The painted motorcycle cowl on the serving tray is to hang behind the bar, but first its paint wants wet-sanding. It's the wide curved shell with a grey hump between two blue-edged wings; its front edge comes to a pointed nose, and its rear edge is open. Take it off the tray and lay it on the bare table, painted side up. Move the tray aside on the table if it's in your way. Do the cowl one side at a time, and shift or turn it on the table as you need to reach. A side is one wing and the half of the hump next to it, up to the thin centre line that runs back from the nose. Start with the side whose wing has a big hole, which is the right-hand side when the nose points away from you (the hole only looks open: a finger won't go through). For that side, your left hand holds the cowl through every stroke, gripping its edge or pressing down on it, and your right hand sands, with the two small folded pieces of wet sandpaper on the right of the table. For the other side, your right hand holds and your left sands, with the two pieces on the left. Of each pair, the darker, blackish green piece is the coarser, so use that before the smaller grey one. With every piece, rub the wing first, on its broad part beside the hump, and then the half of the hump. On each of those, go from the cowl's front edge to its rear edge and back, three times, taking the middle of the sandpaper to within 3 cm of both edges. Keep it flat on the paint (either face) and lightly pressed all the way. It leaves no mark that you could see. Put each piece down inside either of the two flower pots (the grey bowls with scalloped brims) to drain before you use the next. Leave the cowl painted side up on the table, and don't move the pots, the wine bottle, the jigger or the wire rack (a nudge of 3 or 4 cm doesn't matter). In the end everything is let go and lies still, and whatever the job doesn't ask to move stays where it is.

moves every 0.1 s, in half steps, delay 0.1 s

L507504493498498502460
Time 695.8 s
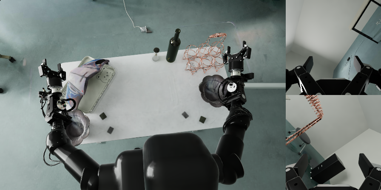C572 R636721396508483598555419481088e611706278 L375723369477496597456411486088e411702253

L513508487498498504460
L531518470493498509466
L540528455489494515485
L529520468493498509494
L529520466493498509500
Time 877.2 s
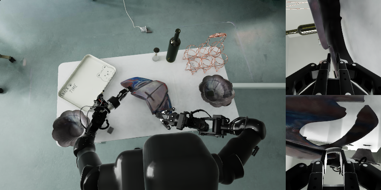C572 R526772300421552531471513405026e624700269 L482775345564521574524403506014e432727248

R511500515502512502490 L501520490496502506490
R512502519496512504490e497494508 L501520490498502506490
R514502523494512505490e497492510 L501520490498502506490
R516500527496512506490 L501520490496502506490
R520502530496514506490 L501520490496502506490
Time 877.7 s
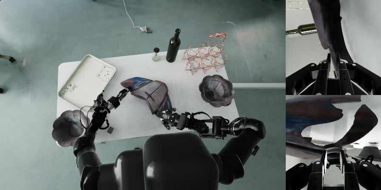C572 R528772302421550537462508408026e624700269 L482775345564521574524403506014e432727248

R520502528493514507490 L501520490496502506490
R520504526493514507490 L501520490496502506490
R520504526494514505490 L501520490498502506490
R520504524494514505490e502496500 L501520490498502506490
R522504526494514503490 L501520490496502506490
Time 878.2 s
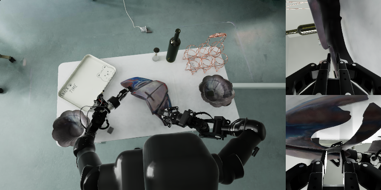C572 R530772306421546541453498412026e625701268 L482775345564521574524403506014e432727248

R522504526494512503490 L501520490496502506490
R524506528496514502490 L501520490496502506490
R524506528498514502490 L501520490496502506490
R522506524498514502490 L501520490496502506490
R522506524498514500490 L501520490498502506490
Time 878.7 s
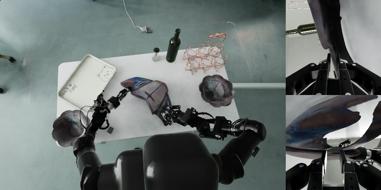C572 R533772310423545545446491417026e625701267 L482775345564521574524403507015e432727248

R522506522498514500490 L501520490498502504490
R522508522498514500490 L501520490496502504490
R522508522500514500490 L501520490496504506490
R524508522500516500490 L501520490496504506490
R522508520498514500490 L501520490496502506490
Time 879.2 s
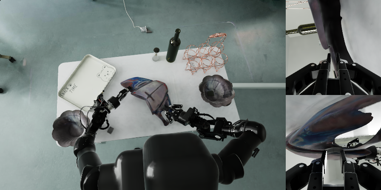C572 R536773313427544552438489422026e625702266 L482775345564520574523403506014e432727248

R522508520496514500490 L501520490498502506490
R524508522496514502490e505510482 L501520490498502506490
R524508520496514502490e508512481 L501520490496502506490
R523508516496514502490 L501520490496502506490
R521508514496514504490 L501520490496502506490
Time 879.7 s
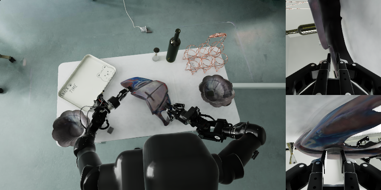C572 R540773317431544558431485429026e626704263 L482775345564520574524403506014e432727248

R523508516494514503490 L501520490496502506490
R523508516494512503490 L501520490496502506490
R523510516494512503490 L501520490496502506490
R521508514496510504490 L501520490498502506490
R519508514491506507490e505506482 L501520490498502506490
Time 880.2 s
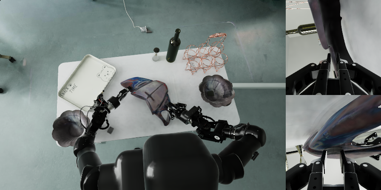C572 R543774319434544561426477437026e626705262 L482775345564521574524403506014e432727248

R521508514487506513490e508506481 L501520490496502506490
R523508512487506513490 L501520490496502506490
R515508507494504505490 L501520490496502506490
R511510507 L501520490496502506490
R508506505 L501520490496502506490
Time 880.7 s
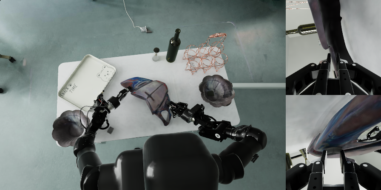C572 R545775321431542560427465441027e627706260 L482775345564521574524403506014e432727248

R508506503 L501520490498502506490
R508506503 L501520490498502506490
R508506503 L501520490496502506490
R508506503 L501520490496502506490
R508506503 L501520490496502506490
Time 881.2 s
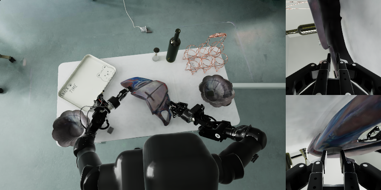C572 R545775321431542560427465441027e627706259 L482775345564521574524403506014e432727248

R508506503 L501520490496502506490
R508506503 L501520490496502506490
R508506503 L501520490498502506490
R508506503 L501520490498502506490
R508506503 L501520490496502506490
R508506503 L501520490496504506490
R508506503 L501520490496504506490
R508506503 L501520490498502506490
R508506503 L501520490498502506490
R508506503 L501520490498502506490
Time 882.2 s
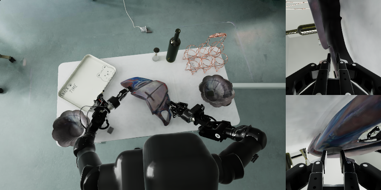C572 R545775321432542560427465441027e627706259 L482775345564521574524403506014e432727248

R502502500498496502490 L501520490496502506490
R498498496500490504490 L501520490496502506490
R493496491504490498490 L501520490496502506490
R487494489509490493490 L501520490496502506490
R483492487509488493490 L501520490496502506490
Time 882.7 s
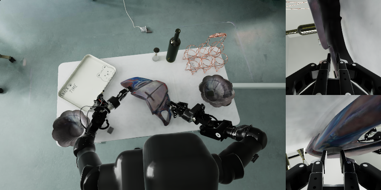C572 R545775320429541557430467437027e627706260 L482775345564521574524403506014e432727248

R479492484506488495490 L501520490498502506490
R479492486506488495490e502502496 L501520490498502506490
R479490484506488497490e502502494 L501520490496502506490
R479492482504488498490 L501520490496502506490
R481492484504488496490 L501520490496502506490
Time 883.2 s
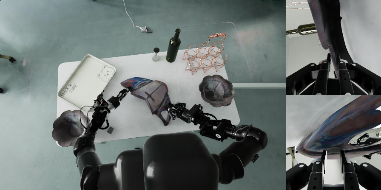C572 R542774317427543553434475429026e627705260 L482775345564521574524403506014e432727248

R479492484504486496490 L501520490496502506490
R479492484504486498490 L501520490496502506490
R481494484502488498490 L501520490498502506490
R483494487502488498490 L501520490498502504490
R481492484502486498490 L501520490496502504490
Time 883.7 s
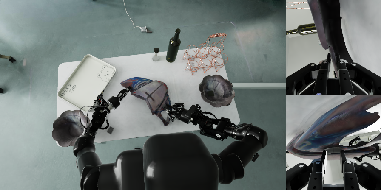C572 R538773315424544547440480422026e627704261 L482775345564521574524403506014e432727248

R481494484502486500490 L501520490496504506490
R481494482502488500490 L501520490496504506490
R483494485504488500490 L501520490496502506490
R482494480504486498490 L501520490498502506490
R481494482504486498490 L501520490498502506490
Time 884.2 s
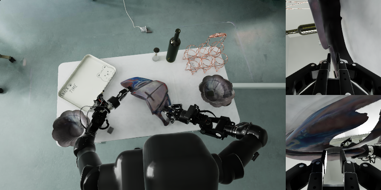C572 R535773311420544541448483416026e627704262 L482775345564521574524403506014e432727248

R481494482504486496490 L501520490496502506490
R482494480506486497490 L501520490496502506490
R482494480506486495490 L501520490496502506490
R484494481508488495490 L501520490496502506490
R484496481509488493490 L501520490496502506490
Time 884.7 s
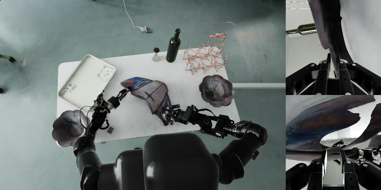C572 R532772308418546535456490411026e627702264 L482775345564521574524403506014e432727248

R483496483509488493490 L501520490498502506490
R484496481509486493490 L501520490498502506490
R484498479507486493490 L501520490496502506490
R486498481506488495490 L501520490496502506490
R487498483506490497490 L501520490496502506490
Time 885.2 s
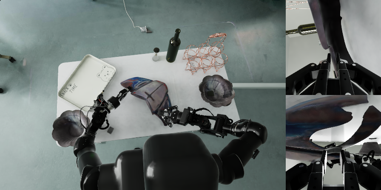C572 R529772304418549530465500406027e626701265 L482775345564521574524403506014e432727248

R489498487502492498490 L501520490496502506490
R489500487509494493490 L501520490496502506490
R487500485515494487490 L501520490498502506490
R500500500500500500490 L501520490498502506490
R500500500500500500490 L501520490496502506490
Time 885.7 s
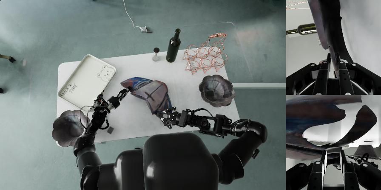C572 R528772302419551528469503405027e626701266 L482775345564521574524403506014e432727248

R494496498506498499490 L501520490496502506490
R501494506 L501520490496502506490
R501494506 L501520490496502506490
R501494506 L501520490496502506490
R500494506 L501520490496502506490
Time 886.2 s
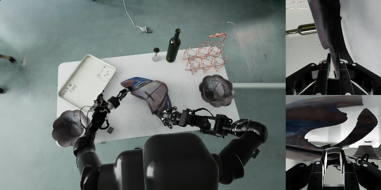C572 R529772302419551528469504405026e626701266 L482775345564521574524403506014e432727248

R498496506502502500490e500504498 L501520490498502506490
R494498505506508500490e499512492 L501520490498502506490
R492498505506510500490e499516488 L501520490496502506490
R494500500e499510494 L501520490496504506490
R496500500 L501520490496504506490
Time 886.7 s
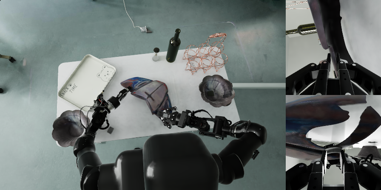C572 R528772303420550534465507407027e626702264 L482775345564521574524403506014e432727248

L501520490498502506490
L501520490498502506490
L501520490498502506490
L501520490496502506490
L501520490496502506490
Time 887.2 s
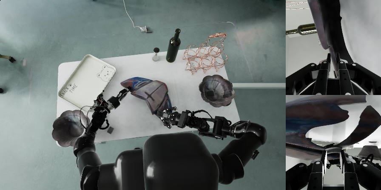C572 R528772303420550534464506407027e626703264 L482775345564521574524403506014e432727248

L501520490496502506490
L501520490496502506490
L501520490496502506490
L501520490498502506490
L501520490498502506490
L501520490496502506490
L501520490496502506490
R495500494496494502490 L501520490496502506490
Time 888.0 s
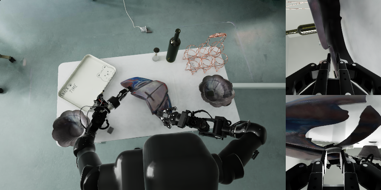C572 R528772303420550534464506407026e626703264 L482775345564521574524403506014e432727248

R491500489492488503490 L501520490496502506490
R489500485502490496490 L501520490496502506490
R489502485515494487490 L501520490498502506490
R489502485513494489490e492490519 L501520490498502504490
R493502487504496496490e490488521 L501520490496502504490
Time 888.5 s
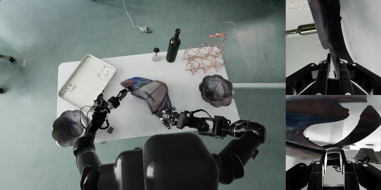C572 R527772301421552532469511406027e626702266 L482775345564521574524403506014e432727248

R500500500500500500490 L501520490496502506490
R500500500 L501520490496504506490
L501520490496504506490
L501520490496502506490
L501520490498502506490
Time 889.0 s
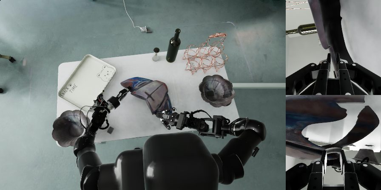C572 R527772301421552533469512406027e625700268 L482775345565521574524403507014e432727249

Re503506492 L501520490498502506490
R498502498e500502500 L501520490496502506490
R495504494500498498490e496500506 L501520490496502506490
R493504491e495500508 L501520490496502506490
R495504494e496502504 L501520490498502506490
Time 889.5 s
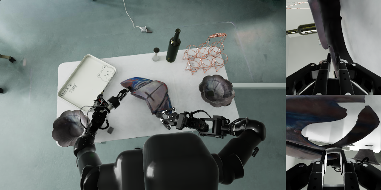C572 R527772301421552533469513406027e625701268 L482775345564521574524403506014e432727248

R497504494 L501520490498502506490
R499504494 L501520490496502506490
R499504494 L501520490496502506490
R499504494 L501520490496502506490
R499504494 L501520490496502506490
R499504494 L501520490496502506490
R499504494 L501520490498502506490
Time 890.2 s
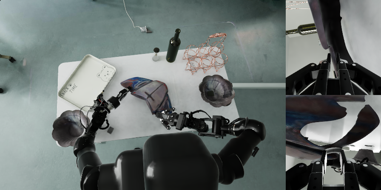C572 R526772301421552533469513406027e625701268 L482775345564521574524403506014e432727248

R499504494 L501520490498502506490
R499504494 L501520490496502506490
R499504494 L501520490496502506490
R499504494 L501520490496502506490
R499504494 L501520490496502506490
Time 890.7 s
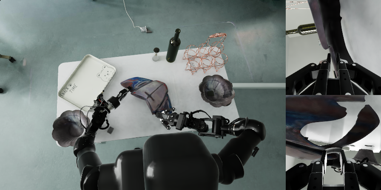C572 R526772301421552533469513406027e625701268 L482775345564521574524403506014e432727248

R499504494 L501520490496502506490
R500502500502502500490 L501520490498502506490
R504502504506508500490 L501520490498502506490
R507502511502512502490 L501520490496502506490
R511502515496512504490e497492510 L501520490496502506490
R514502519494512505490e497490512 L501520490496502506490
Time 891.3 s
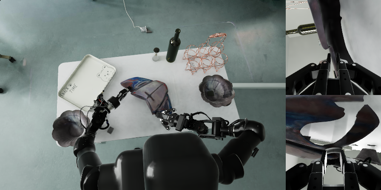C572 R527772301422550537465513407027e625702267 L482775345564521574524403506014e432727248

R516502525496510504490 L501520490496502506490
R518502528494512505490 L501520490496502506490
R522502530493514507490 L501520490498502506490
R522504528493514507490 L501520490498502506490
R520504526494514505490 L501520490496502506490
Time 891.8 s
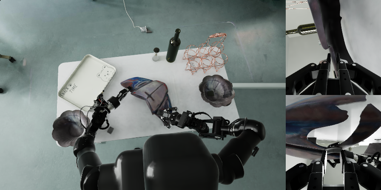C572 R529772304421547539457503410027e625701268 L482775346564521574524403506014e432727248

R520504526494514503490 L501520490496504506490
R522504526492514505490 L501520490496504506490
R522506526494514503490 L501520490498502506490
R522506524496514502490 L501520490498502506490
R522506524496514502490 L501520490498502506490
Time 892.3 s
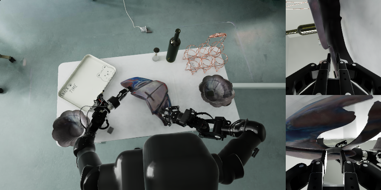C572 R531772308422545543449494414027e625702266 L482775345564521574524403506014e432727248

R524506526498516502490 L501520490496502506490
R524508524498516500490 L501520490496502506490
R522508522498514500490 L501520490496502506490
R522508522498514500490 L501520490496502506490
R522508522498514500490 L501520490496502506490
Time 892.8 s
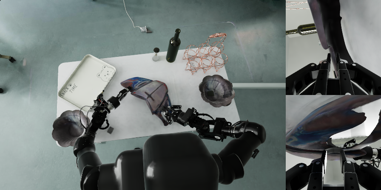C572 R535772312426545550441490420027e626703265 L482775345564521574524403506014e432727248

R500500500500500500490 L501520490498502506490
R500500500500500500490 L501520490498502506490
R493498493 L501520490496502506490
R493498493 L501520490496502506490
R493498493 L501520490496502506490
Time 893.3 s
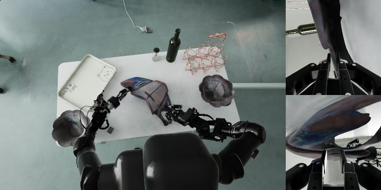C572 R536773312427545552438490422027e626703265 L482775345564521574524403506014e432727248

R495498494 L501520490496502504490
R495498494 L501520490496502504490
R496500496498496502490e500498502 L501520490496502506490
R500502500496492504490e500494504 L501520490496502506490
R502502502494490503490e502492504 L501520490498502506490
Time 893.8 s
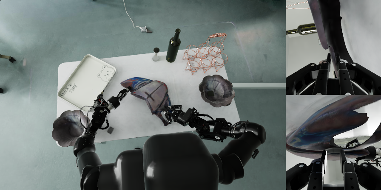C572 R535773312426545550440488421027e626703265 L482775345564521574524403507014e432727248

R502502502498494502490e500496502 L501520490498502506490
L501520490496502506490
L501520490496502506490
L501520490496502506490
L501520490496502506490
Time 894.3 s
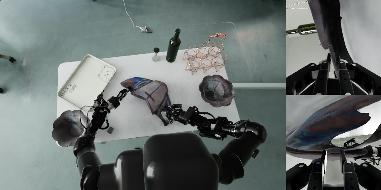C572 R535773312423544547443486419027e626702265 L482775345564521574524403506014e432727248

L501520490496502506490
L501520490498502506490
L501520490498502506490
L501520490496502506490
L501520490496504506490
L501520490496504506490
